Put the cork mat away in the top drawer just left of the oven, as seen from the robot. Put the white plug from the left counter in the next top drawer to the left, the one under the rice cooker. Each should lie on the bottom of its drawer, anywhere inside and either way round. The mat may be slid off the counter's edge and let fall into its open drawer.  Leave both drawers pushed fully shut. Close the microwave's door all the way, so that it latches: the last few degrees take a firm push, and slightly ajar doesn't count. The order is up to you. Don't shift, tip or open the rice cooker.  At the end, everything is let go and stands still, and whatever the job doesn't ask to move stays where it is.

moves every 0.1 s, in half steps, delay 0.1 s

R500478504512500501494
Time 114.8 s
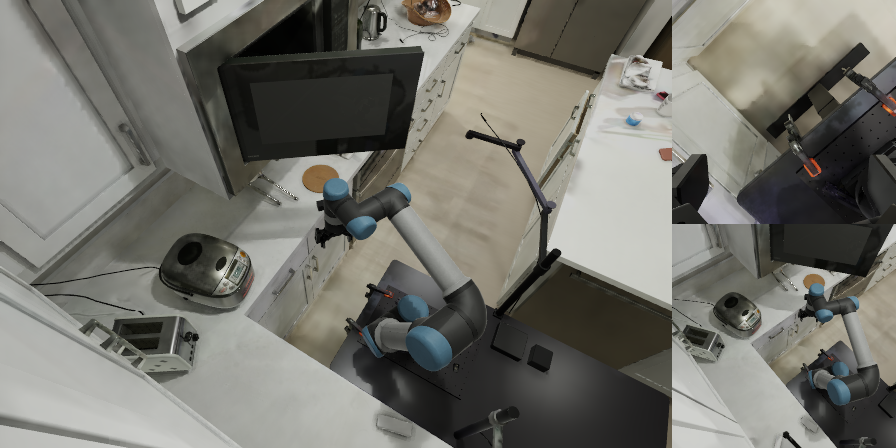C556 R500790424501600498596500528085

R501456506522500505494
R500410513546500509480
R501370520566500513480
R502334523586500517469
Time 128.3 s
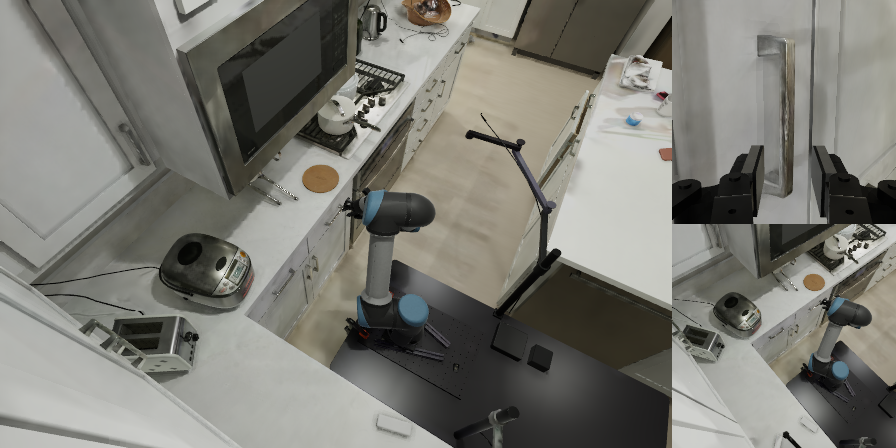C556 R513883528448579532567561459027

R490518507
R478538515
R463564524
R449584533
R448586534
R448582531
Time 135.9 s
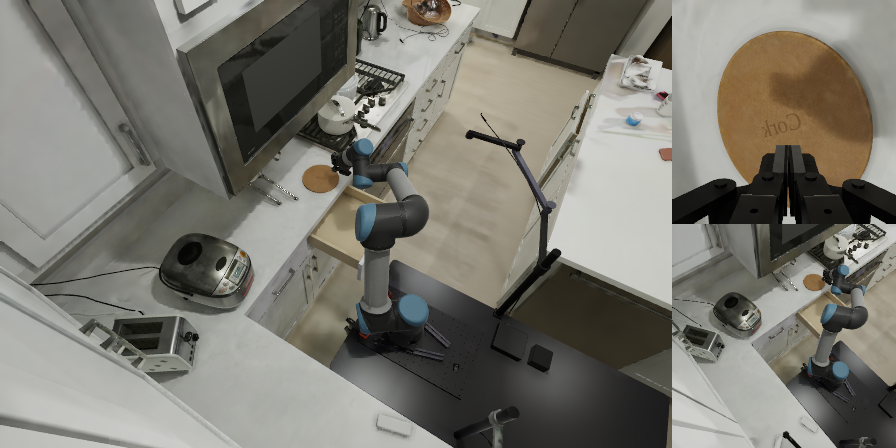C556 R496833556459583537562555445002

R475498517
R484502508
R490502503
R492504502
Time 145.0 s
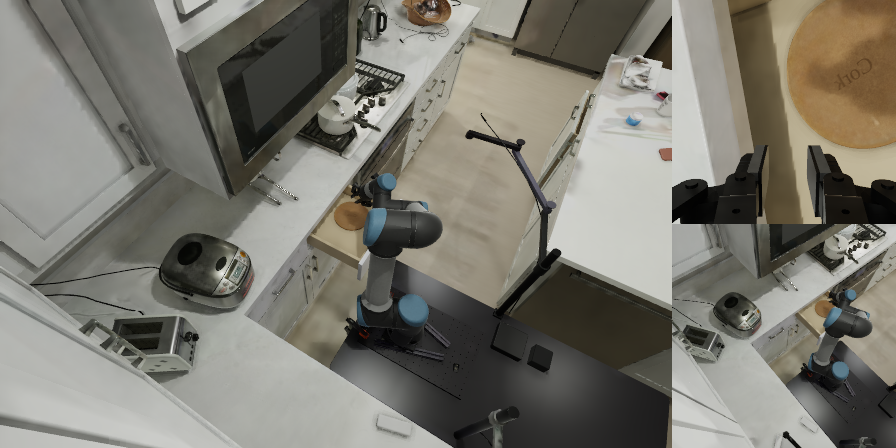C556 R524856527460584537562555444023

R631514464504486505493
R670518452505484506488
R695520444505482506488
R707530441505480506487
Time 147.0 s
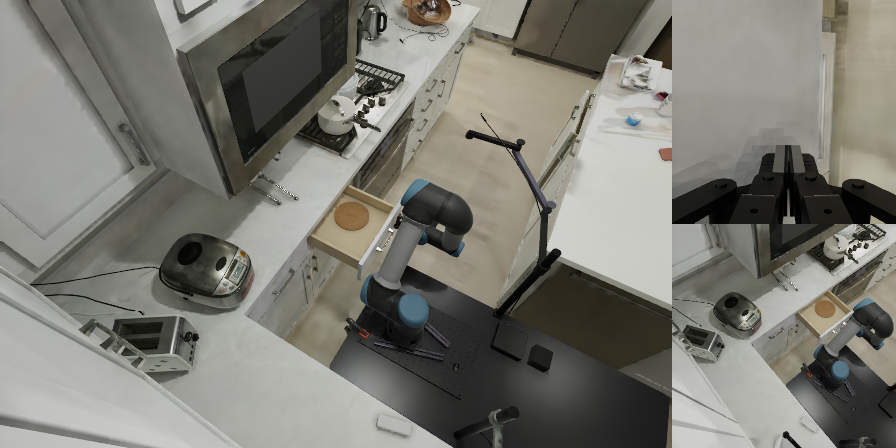C556 R577906522448579533567562459002

R464504522
R452504530
R441504535
R424502545
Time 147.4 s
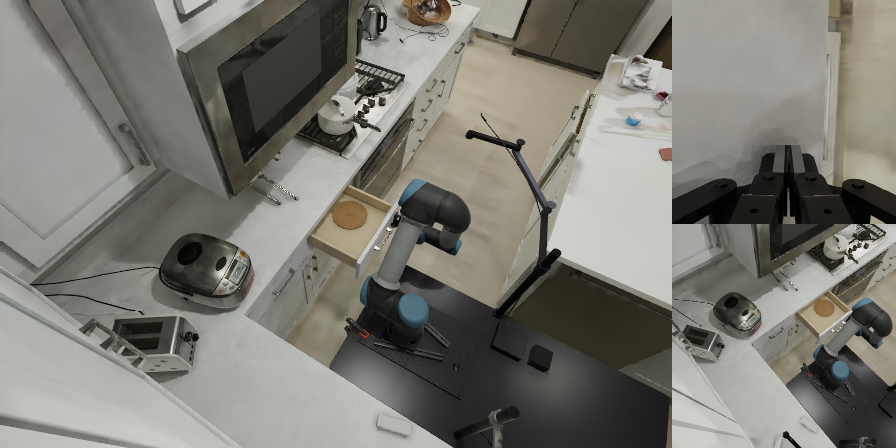C556 R573906524448579533567562459002

R409502555
R388502567
R371502577
R354502588
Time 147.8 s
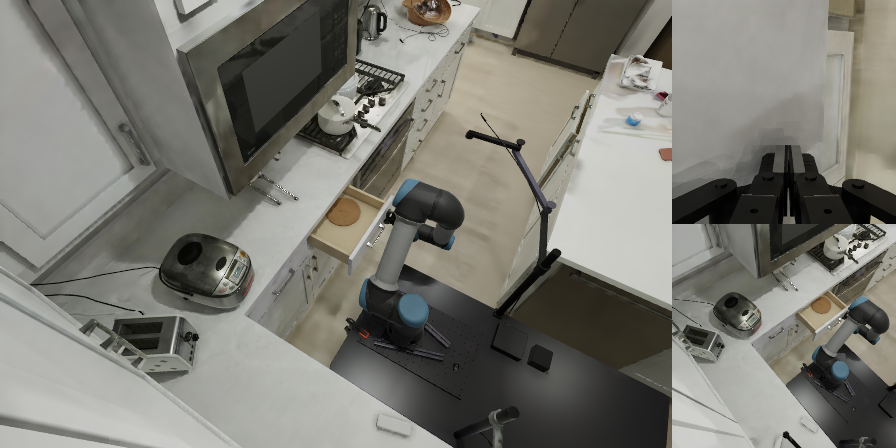C556 R560906532448579533567562459002

R344502595
R335502599
R332504603
R333504600
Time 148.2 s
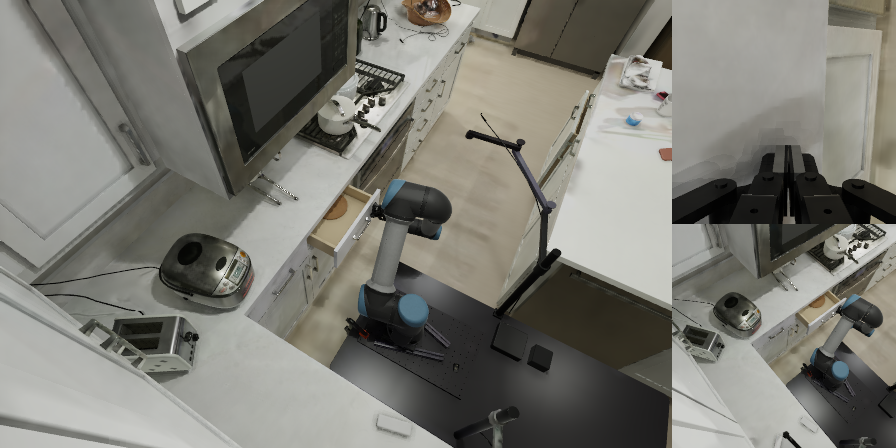C556 R543906542448579532567562459002

R336504598
R354504588
R369504578
R394504562
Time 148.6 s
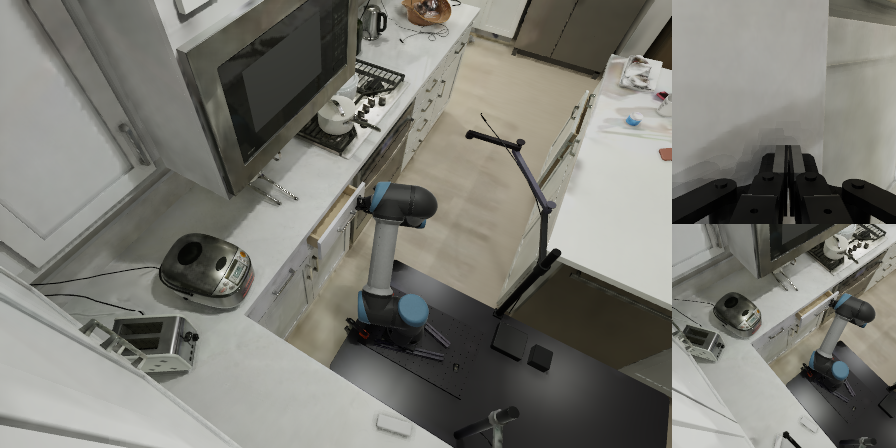C556 R525906554448579533567562459002

R415504549
R442504532
R463504520
R478504510
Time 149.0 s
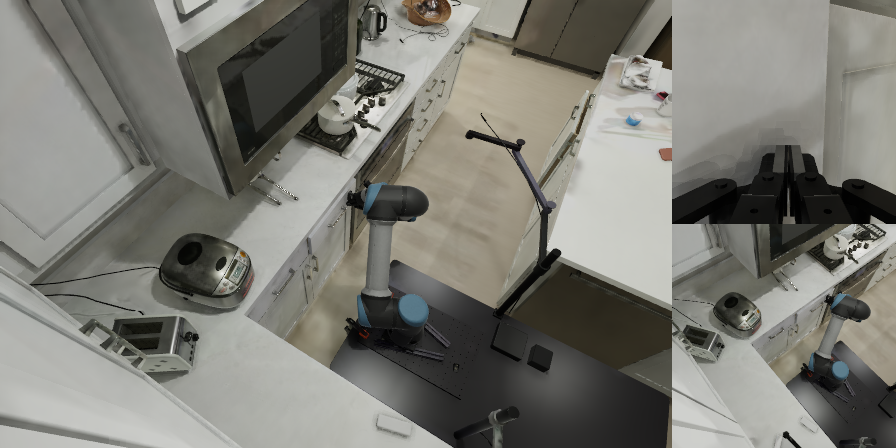C556 R516906559448579533567562459002

R487504504
R492504502
R496504500
R497504499
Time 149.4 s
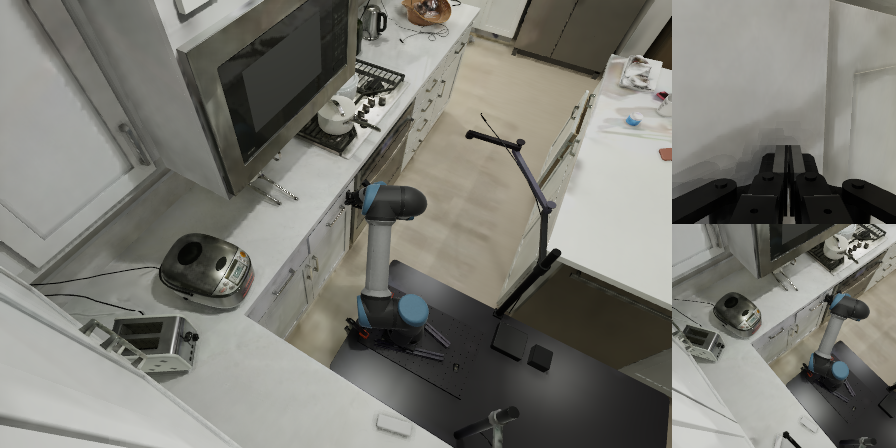C556 R515906560448579533567562459002

R499504498
hold
hold
hold
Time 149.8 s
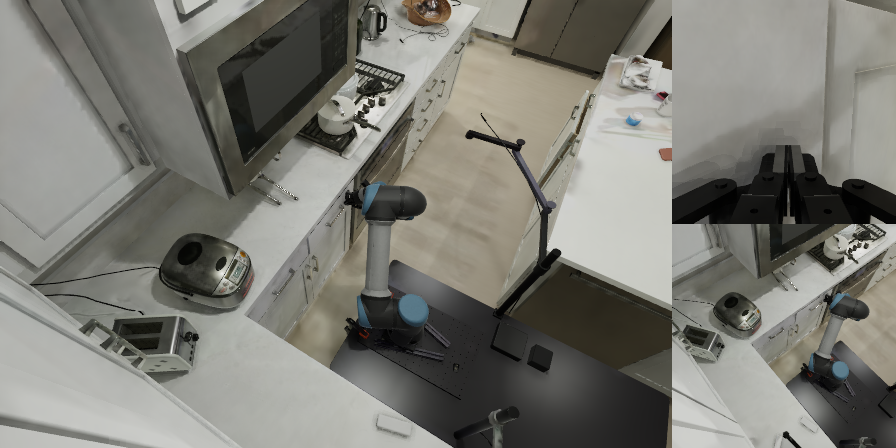C556 R514906560448579532567562459002

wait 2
R500500500
R498500501
R496500502
R495500503
R493500503
R494498505
R492498506
R492498506
R490498507
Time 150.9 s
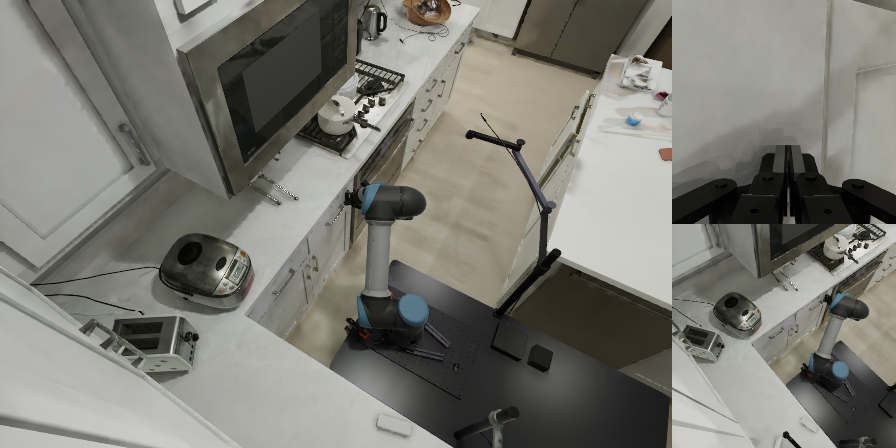C556 R514906560448579532567562459002

R490498507
R489500505
R489500505
R489498505
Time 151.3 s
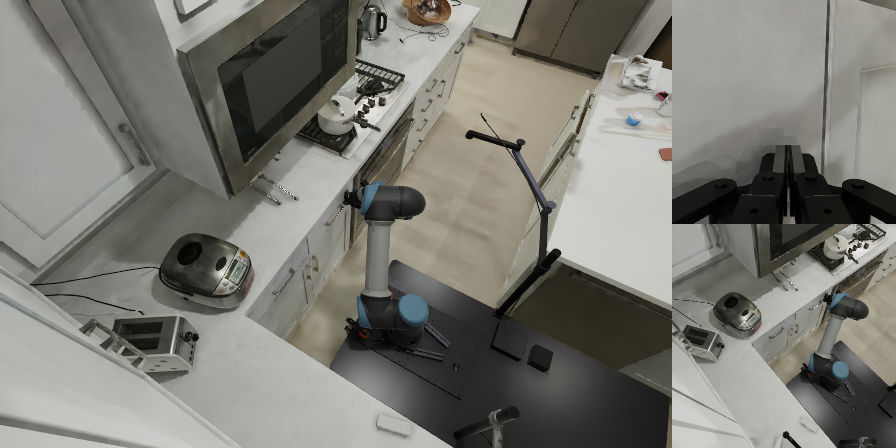C556 R513906560448579532567561459002

R500500500
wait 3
R514490487
R529480473
R557460439
R584440411
R574430372504504498499
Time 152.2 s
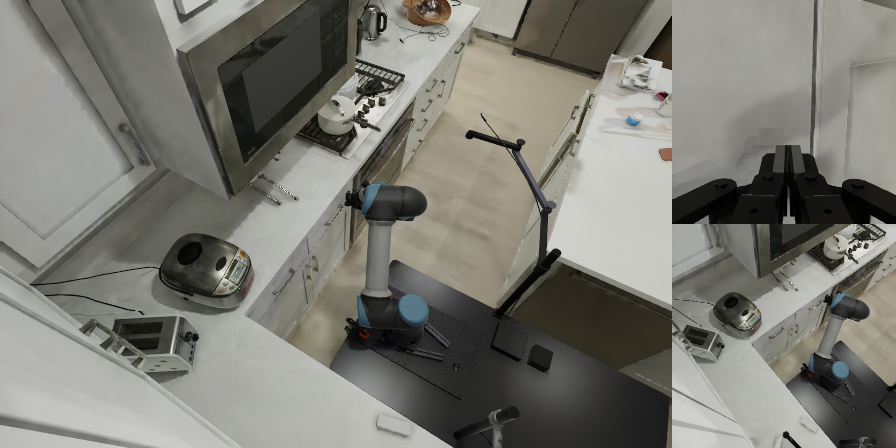C556 R517904556448579532567561459002

R554424339505506497499
R504434318509508496514
R461446308513510494500
R425458305514512491506
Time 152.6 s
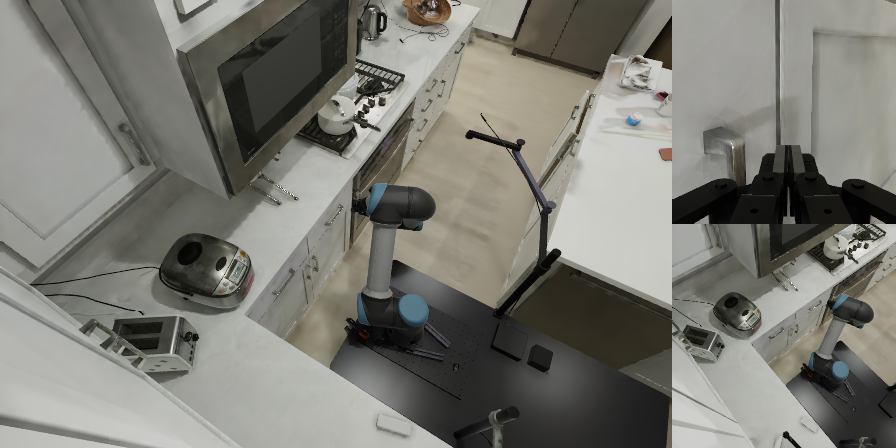C556 R521896534450579536567561458005

R401468306515512490506
R386472308515514490500
R377474308515514490494
R375474309516514492500
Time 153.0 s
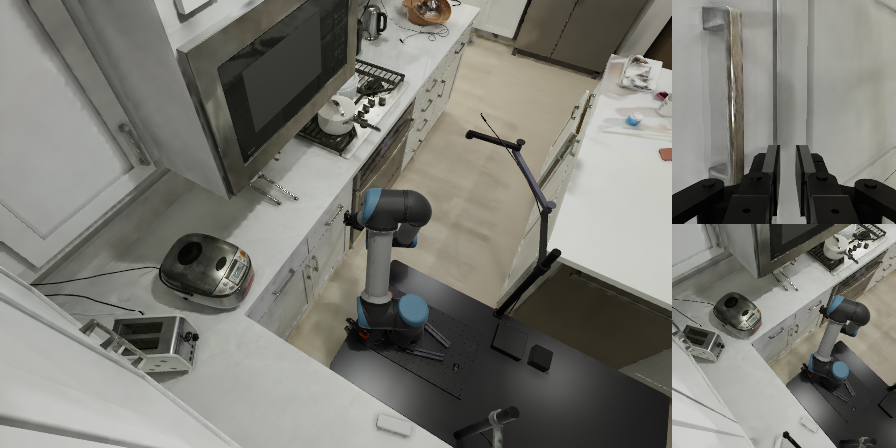C556 R508893511455579543567561458008

R374476310516514492505
R374476310516514492508
R374476310516514492507
R375476309516514492508
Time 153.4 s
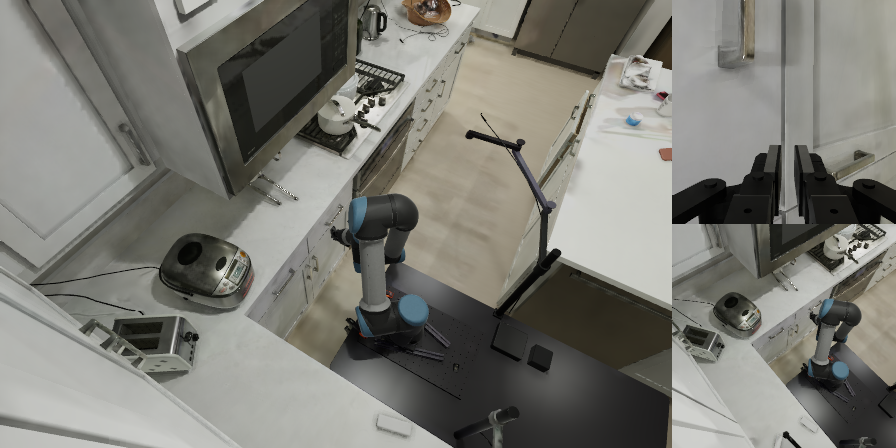C556 R492891488461577550567561458013

R375476309516514492507
R375478309516514492506
R375480309516514492505
R375480307516514492507
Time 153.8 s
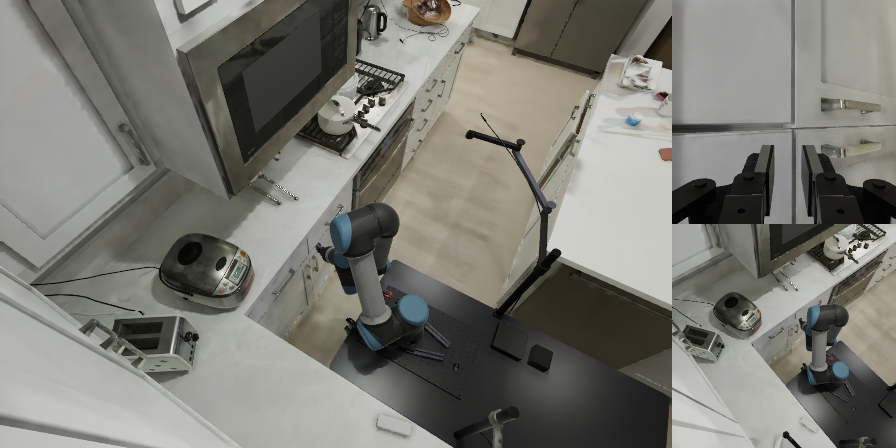C556 R478889468466575556567561458018

R375480307516514492505
R375480309516514492506
R377478313516512492505
R389478332514512493505
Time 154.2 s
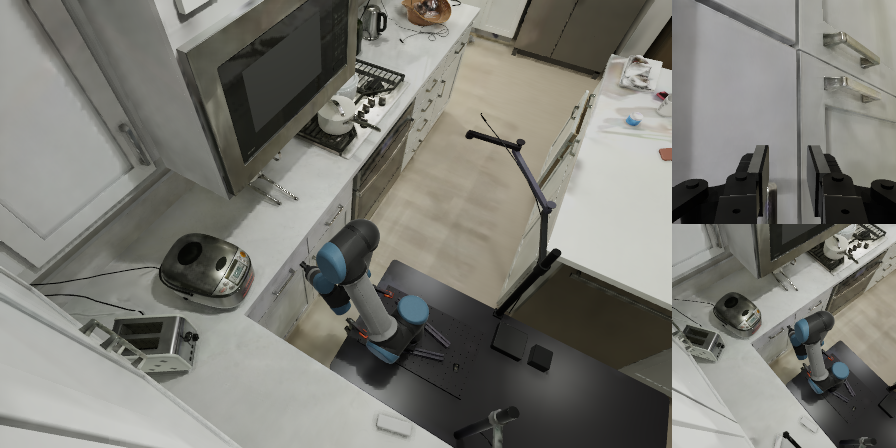C556 R464888446473573562567561458023

R400478351513510494500
R417480378512508497500
R432482399510506497500
R452486432506504499500
